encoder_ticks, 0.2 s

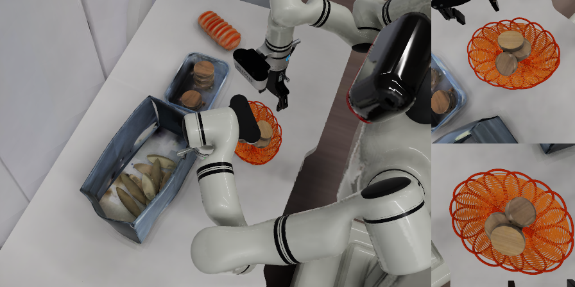R joints 33 117 -90 -96 -156 -118 149, 292 -204 101, 0 0 -100, 86 -51 0, 61. L joints -51 -101 117 85 122 78 -101, 361 26 133, 15 -34 -93, -69 64 -34, 25. Camera 98 595 1227, 20 -47 -86, -92 -39 0
2423,3376,1028,960,269,704,3739,61,1470,901,3380,3020,3441,2937,898,25

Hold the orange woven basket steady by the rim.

2422,3349,1006,958,301,716,3758,61,1541,894,3449,3069,3456,2848,1076,24
